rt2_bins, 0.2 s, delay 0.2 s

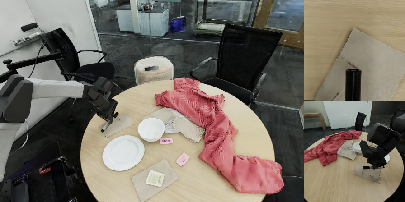R 466 180 57, 36 20 -91, 48 -88 0, 14. Camera 345 -495 689, 38 68 -63, 84 -54 -8

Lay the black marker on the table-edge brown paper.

0 134 130 116 127 134 109 255
